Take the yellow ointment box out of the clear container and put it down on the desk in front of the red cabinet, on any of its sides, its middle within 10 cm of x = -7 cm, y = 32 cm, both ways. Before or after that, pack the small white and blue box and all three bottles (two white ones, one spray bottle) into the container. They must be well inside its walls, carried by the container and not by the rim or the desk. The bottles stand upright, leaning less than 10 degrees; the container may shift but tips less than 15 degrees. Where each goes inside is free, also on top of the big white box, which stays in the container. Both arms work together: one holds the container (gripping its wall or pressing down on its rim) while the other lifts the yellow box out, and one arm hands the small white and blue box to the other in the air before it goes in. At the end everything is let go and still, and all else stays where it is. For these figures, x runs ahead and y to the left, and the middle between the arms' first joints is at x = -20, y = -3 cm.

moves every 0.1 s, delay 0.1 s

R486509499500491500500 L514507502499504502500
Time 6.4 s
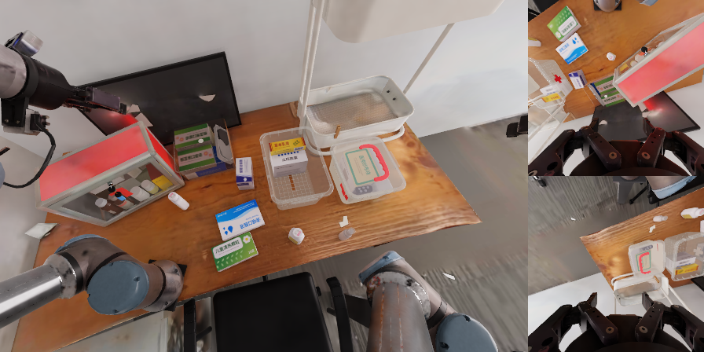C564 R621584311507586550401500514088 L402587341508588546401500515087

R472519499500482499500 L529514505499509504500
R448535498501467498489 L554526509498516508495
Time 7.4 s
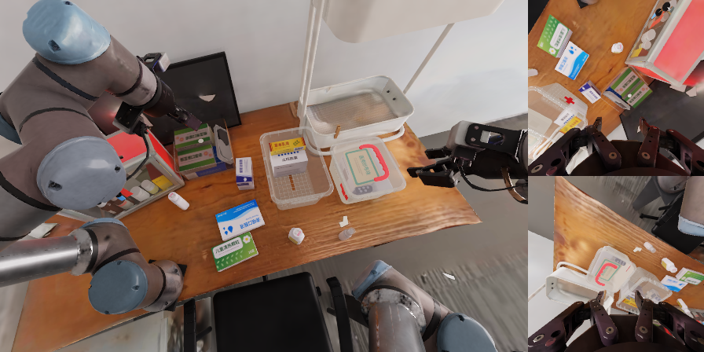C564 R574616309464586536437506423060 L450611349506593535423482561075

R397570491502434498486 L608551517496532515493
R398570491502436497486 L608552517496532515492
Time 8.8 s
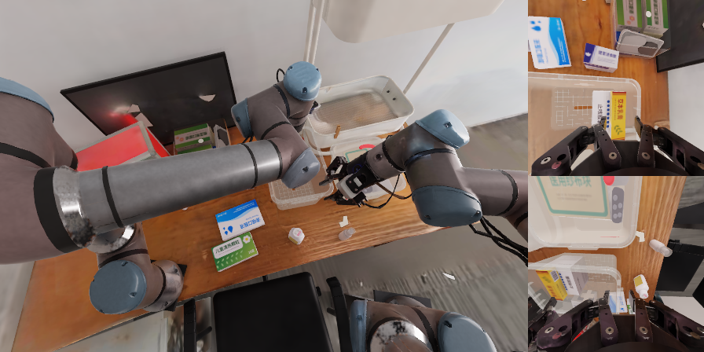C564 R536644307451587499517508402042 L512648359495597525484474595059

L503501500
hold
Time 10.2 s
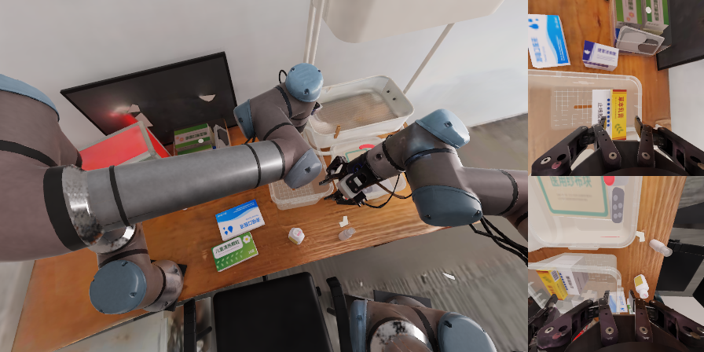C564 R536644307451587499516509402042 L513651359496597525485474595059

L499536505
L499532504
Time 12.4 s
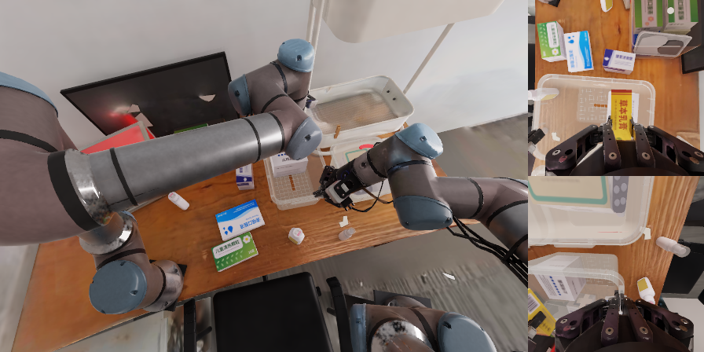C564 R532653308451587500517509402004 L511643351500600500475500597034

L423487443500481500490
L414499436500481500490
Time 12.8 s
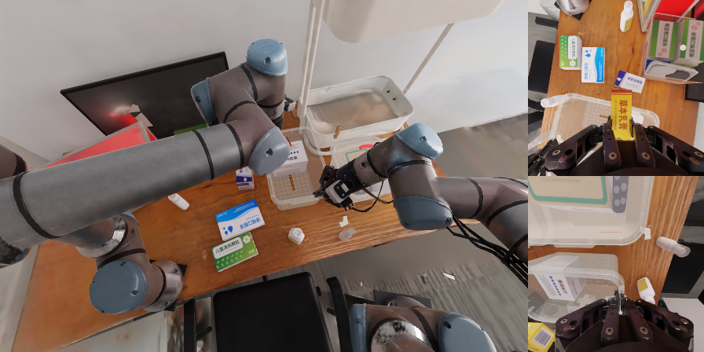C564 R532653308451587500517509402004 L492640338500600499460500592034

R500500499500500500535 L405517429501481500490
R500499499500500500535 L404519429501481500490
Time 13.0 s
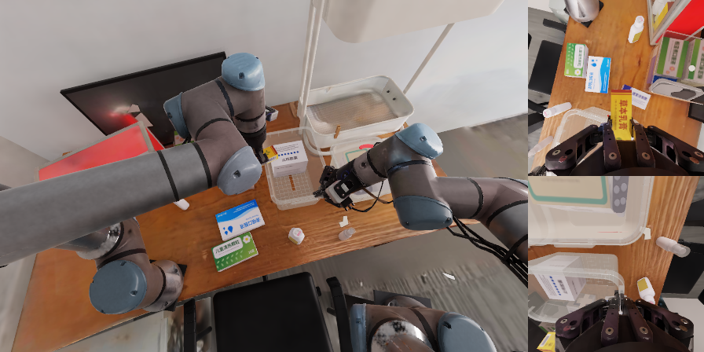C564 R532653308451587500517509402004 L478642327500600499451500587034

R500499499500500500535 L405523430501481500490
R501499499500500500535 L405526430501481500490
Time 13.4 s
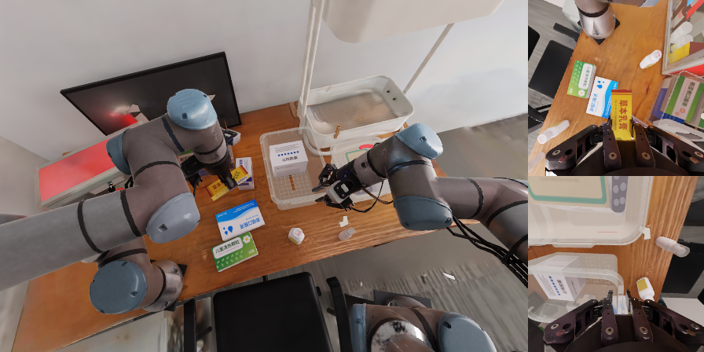C564 R532653307451587499517508402039 L457646312500600500439500579034

R510469491497513491500 L412551436500478500490
R508466485496520487500 L416561439500476500490
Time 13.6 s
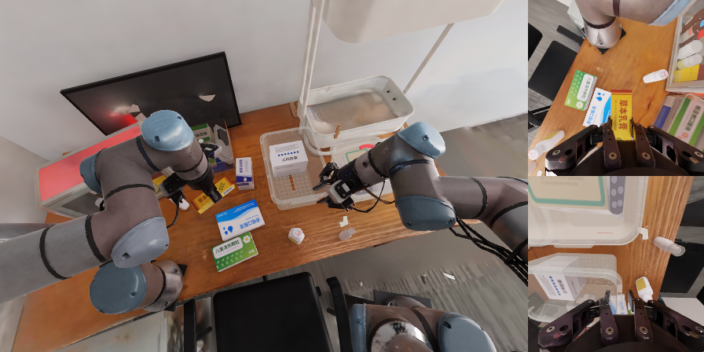C564 R534650306454589500513507401038 L444652302500600499431500572034

R492473469494527482510 L428575448501480500490
R478480455493531479510 L438587456501484500490
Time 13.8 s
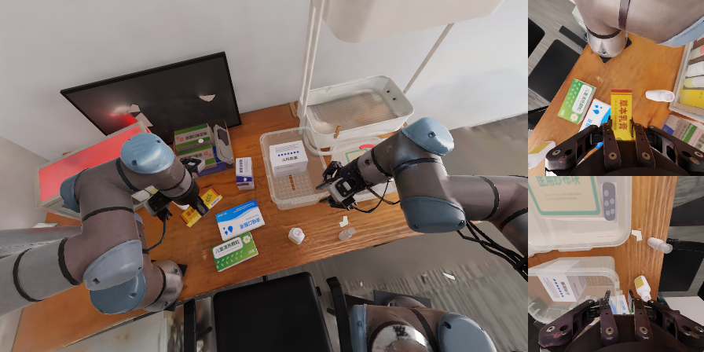C564 R534646303461592502503503400038 L434660295500600499424500565034

R463495443492535477517 L456585469501490500490
R453507436492536475517 L471579480501494500490
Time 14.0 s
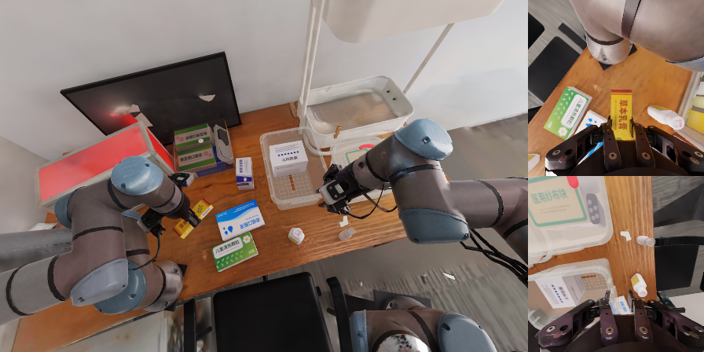C564 R530645296470596503489499401047 L428671291500600500421500561034

R455523441493537475512 L483565489501497500490
R459534449493536475510 L491552494
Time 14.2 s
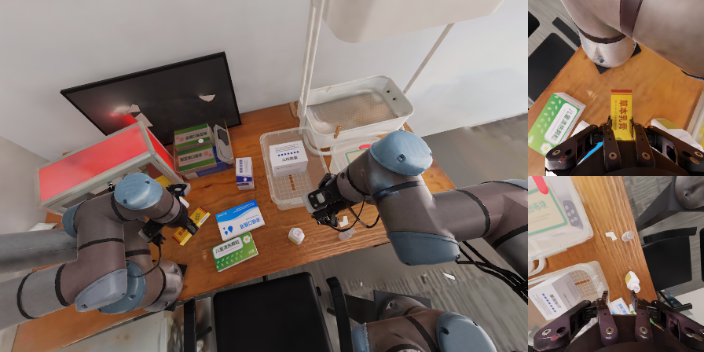C564 R525646290479598503478498403053 L426677289500600500420500560034

R471541464494531479505 L495535498
R481544477495526482500 L497522499
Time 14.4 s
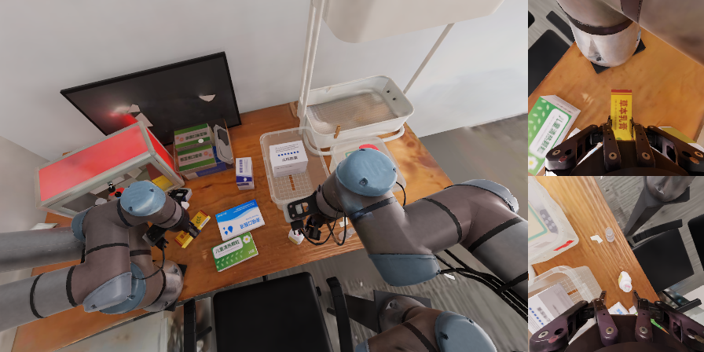C564 R520652283491600501460498408057 L425684288500600500420500560034

R489533487497518488500 L498513500
R494523494499511492500 L498507500
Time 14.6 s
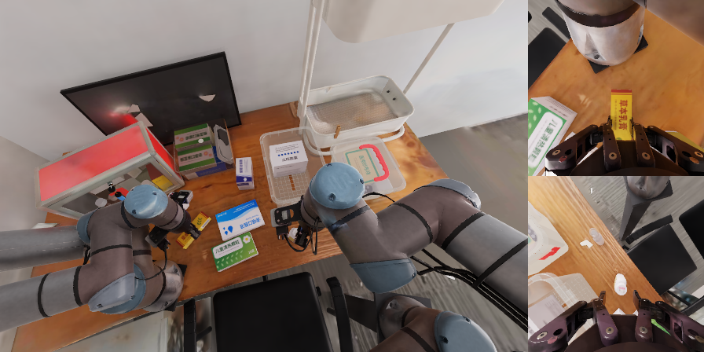C564 R518657281497600500452499412058 L425685288500600500420500560034

R497512498500506496500 L499504501
R498506500500503498500 L499503501
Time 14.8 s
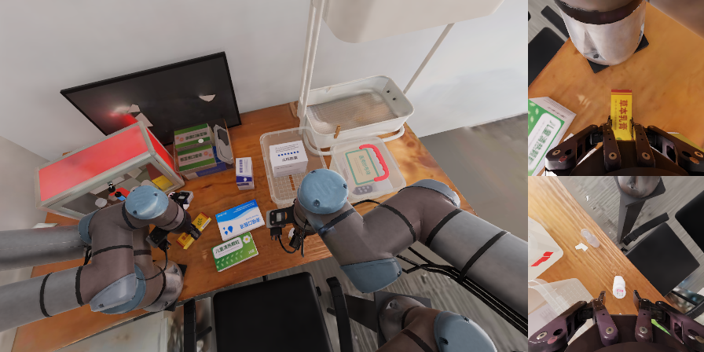C564 R518659281499600500450500414058 L425686288500600500420500560034

R499503500 L499502501
hold
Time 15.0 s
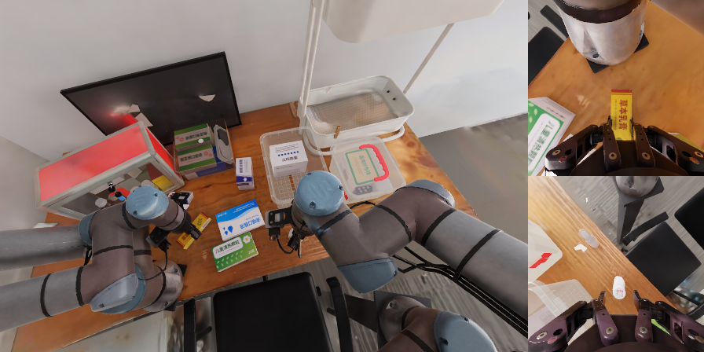C564 R518659281500600500449500414058 L425686289500600500420500560034

hold
hold
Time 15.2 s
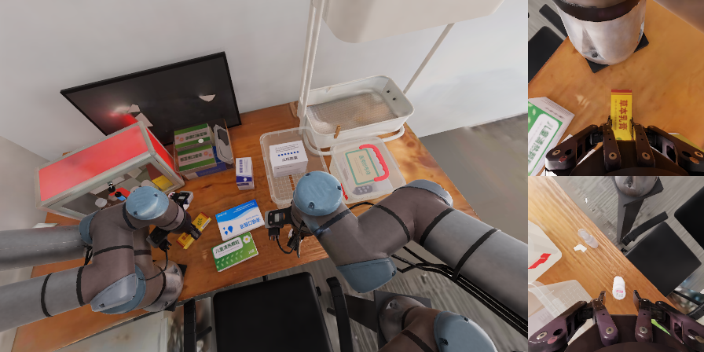C564 R517659281500600500449500414058 L425686289500600500420500560034

hold
hold
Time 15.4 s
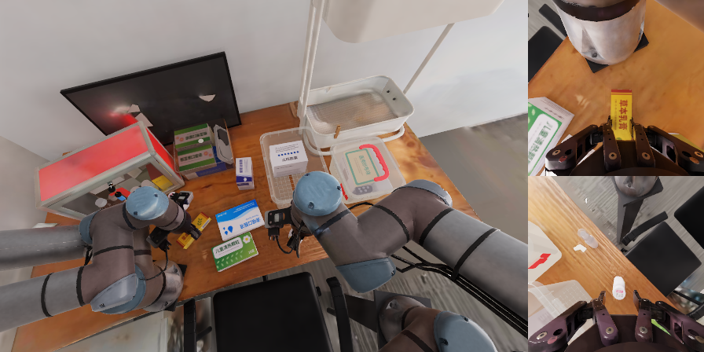C564 R517660281500600500449500414058 L425686289500600500420500560034

R499509501500506500500 L501499500499500500524
R498519500500512500500 L501499500499500500524
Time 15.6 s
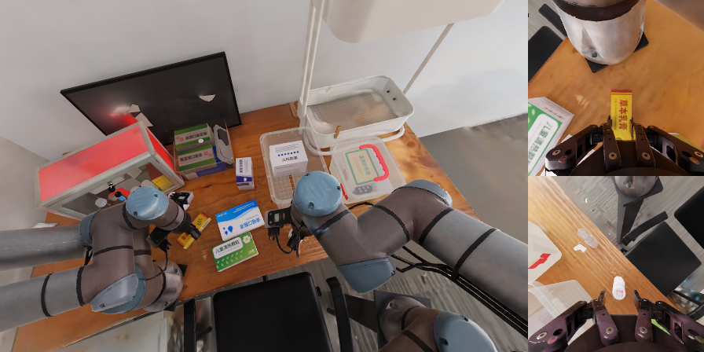C564 R517660281500600500448500415058 L425686289500600500420500560034

R499537500500511500500 L501498500499500500524
R499552499500509500500 L501498500500500500524
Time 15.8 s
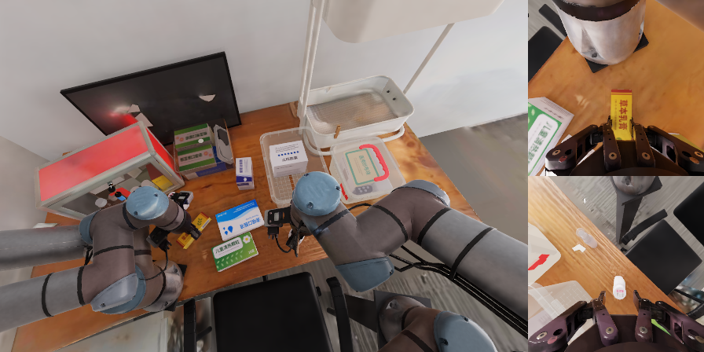C564 R517663281500600500443500418058 L425686289500600500420500560043

R500554499500505500500 L500485502500503500522
R500552498 L498472505500507501506
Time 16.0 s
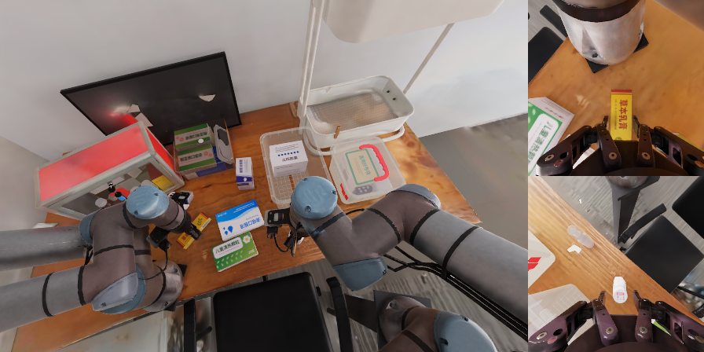C564 R517668282500600500441500419058 L425686289500600500420500560058

R501536498500501500460 L493451518498520504500
R501522498500501500460 L487435529497533506500
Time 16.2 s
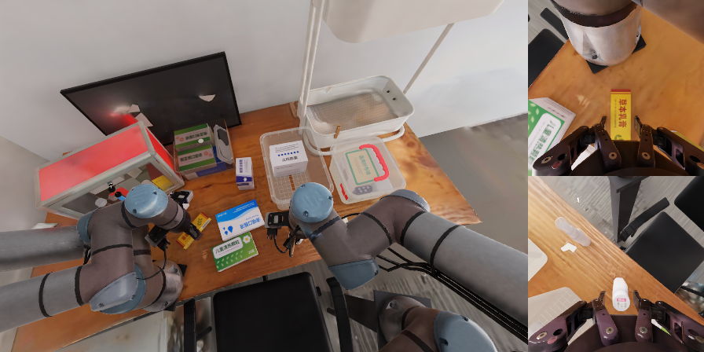C564 R517674282500600500441500420058 L425682289499600500422499563058

R501510498500501500460 L481423544496542508493
R501502499 L476417554496547510493
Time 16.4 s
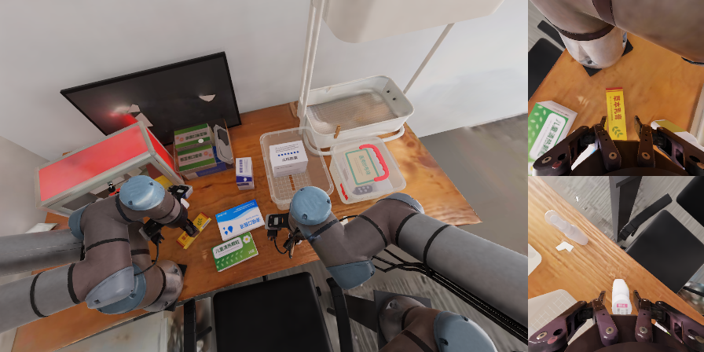C564 R517677281500600500440500420040 L422671295495600499436498577057

R501498499499500500460 L472425558495552511489
R500497499499500500466 L470435559495554511489
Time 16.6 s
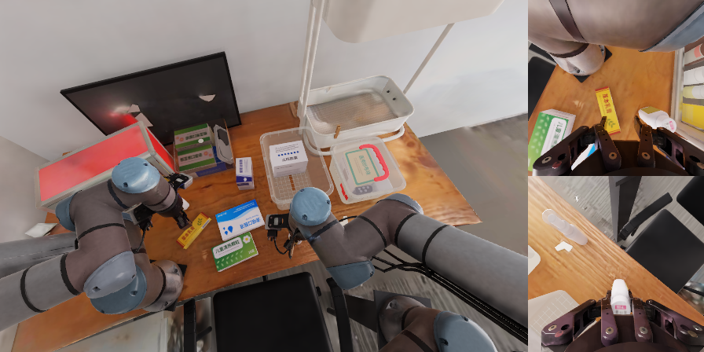C564 R517677281500600500440500420034 L419662302490600498454497589052

R501481499499500500466 L472460550495555511493
R500466500500500500467 L474481541495554511495
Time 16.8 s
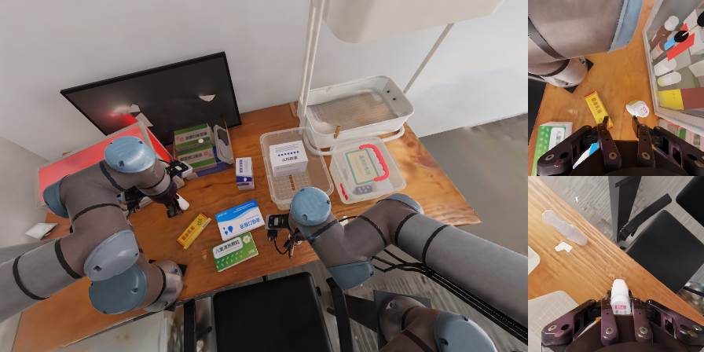C564 R517675281500600500440500420034 L416656308485599499476497597047

R500440500500506500490 L478503529496545510500
R500419500500512500490 L482518519497536508500
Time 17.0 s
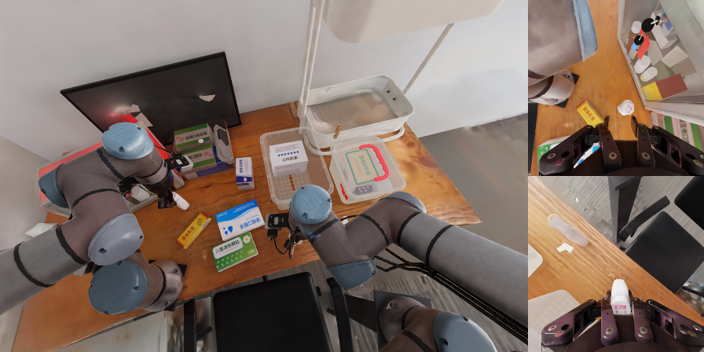C564 R517672281500600500440500420034 L414655312482598500492498600046

R500404500500520500490 L488518512498524505500
R501395500500526500490 L492515506499514503500
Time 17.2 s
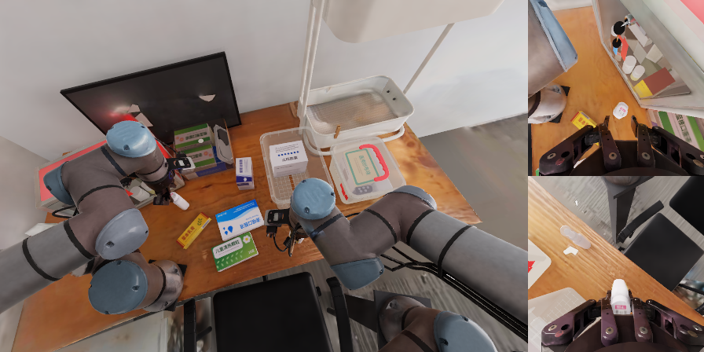C564 R517659281500600500434500425034 L412658314479598502508499600046

R502400508500530500490 L495509503499507502500
R503409516500531500490 L497505501500503501500
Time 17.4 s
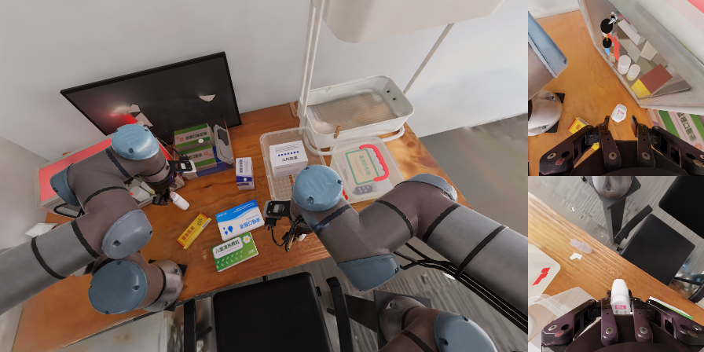C564 R517649282500600500427500431033 L411659314478598503511500599046

R504427534500532500490 L498503500
R506442550501532500490 L499502500
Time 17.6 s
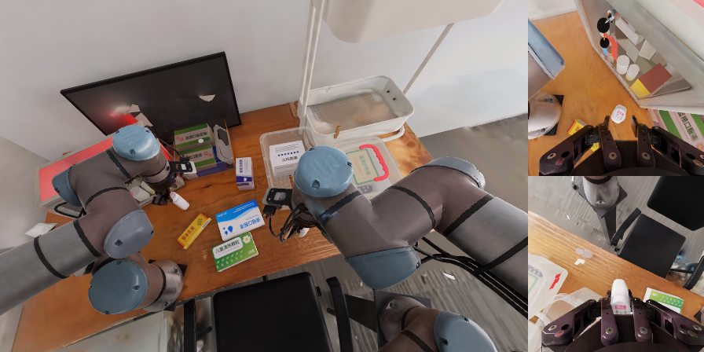C564 R517639284500600499419500442033 L411659315478598503512500599046

R507462570501533500490
R509478586500533500490
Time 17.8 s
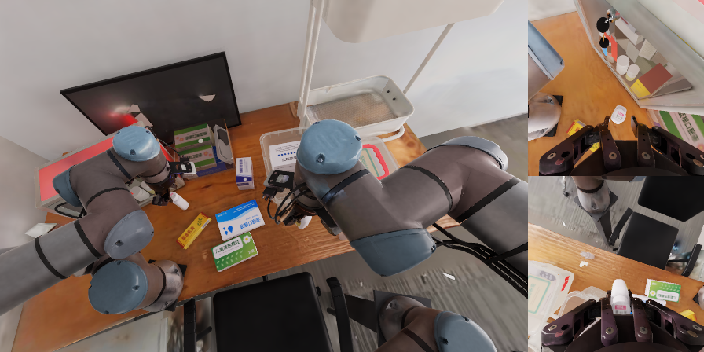C564 R518631293500600500410500456033 L411660315478597503512500599046

R509493586500531500490
R509504581500529500490
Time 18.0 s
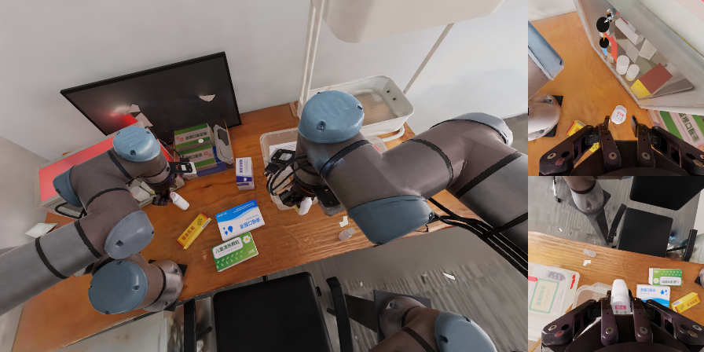C564 R519630304500600500405500468033 L411660315478597503513500599046

R507522564500521500490
R505537548500514500490
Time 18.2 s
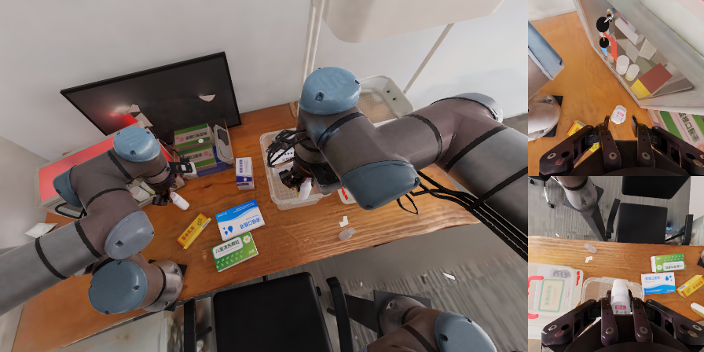C564 R520632312500600500402500478033 L411660315478597503513500599046

R503560531500508500490
R502580518500504500490
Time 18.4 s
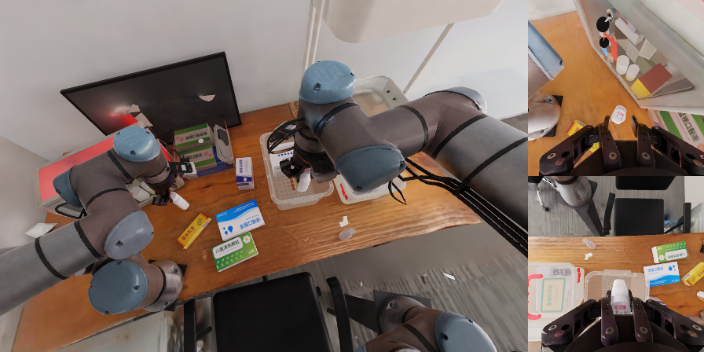C564 R520638317500600500402500482033 L411660315478597503512500599046

R502595508
R502603503
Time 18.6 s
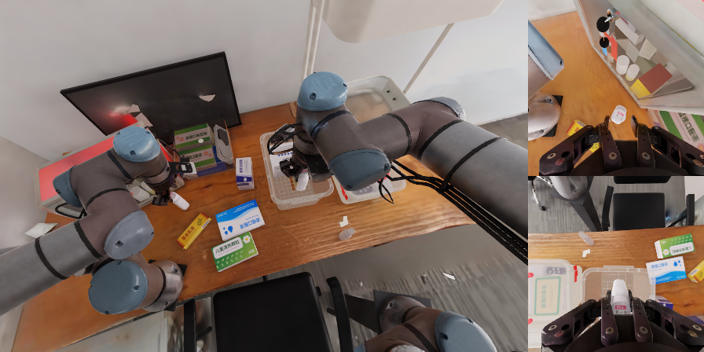C564 R520646318500600500401500483033 L411660315478597503512500599046

R502592500
R502579499
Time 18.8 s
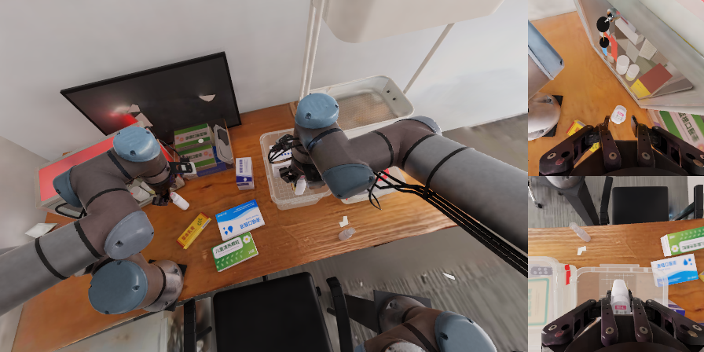C564 R520658319500600500401500483033 L411660315478597503512500599046

R502562498
R501549499
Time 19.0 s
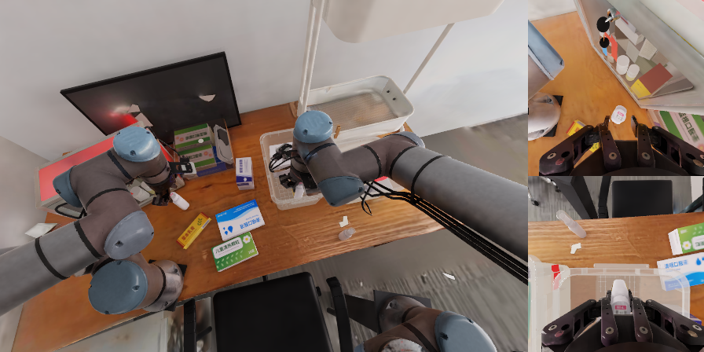C564 R520668318500600500401500483033 L411660314478597503512500599046

R501533499
R501520499
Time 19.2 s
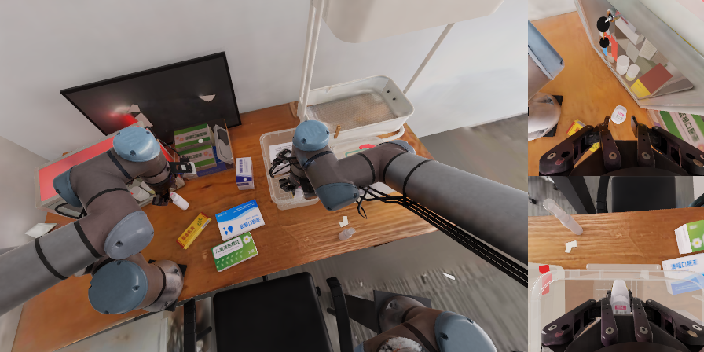C564 R520672318500600500401500483033 L411660314478597503512500599046

R501511499
R501506499
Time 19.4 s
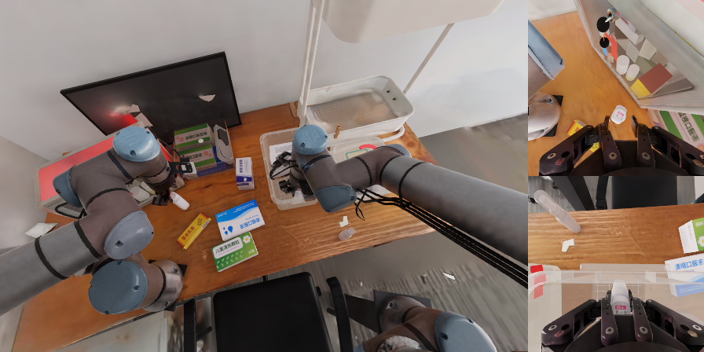C564 R520674318500600500401500483033 L411660315478597503512500599046

R501503499
R501502499
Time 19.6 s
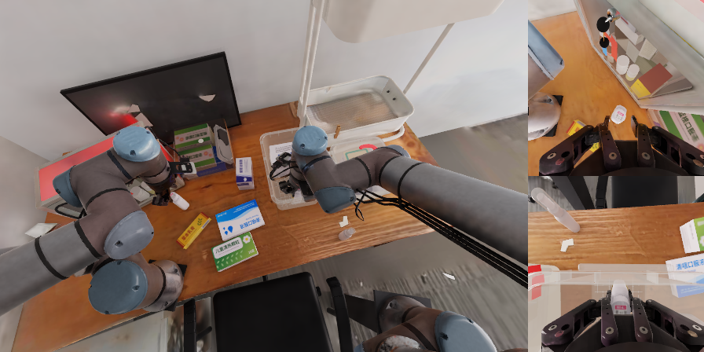C564 R520675318500600500401500483033 L411660315478597503512500599046

hold
hold
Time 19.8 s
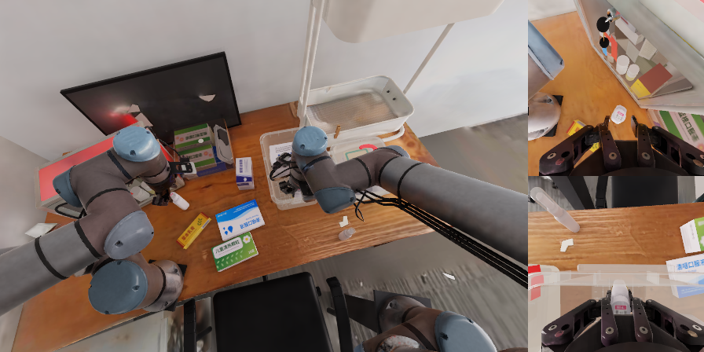C564 R520675318500600500401500483033 L411660315478597503512500599046

hold
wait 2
R500499500500500500519 L499504500500506504500
